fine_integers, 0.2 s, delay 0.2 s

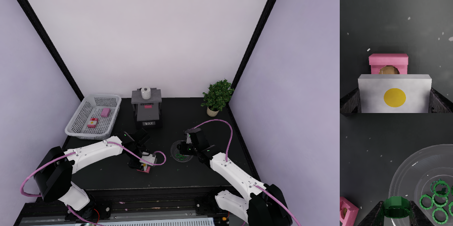R 265 -143 122, 51 47 -72, 13 -87 -47, 21. L 189 55 75, -8 -26 -96, -97 25 2, 53. Camera -113 -54 847, 65 -4 -76, -4 -100 2
26460,-14328,12165,-25237,70,-7404,2112,18860,5528,7514,17859,-22923,2287,5328

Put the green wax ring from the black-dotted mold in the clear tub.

27199,-15948,8479,-27935,3054,-5179,1556,19969,5557,6788,18337,-23384,2584,4680
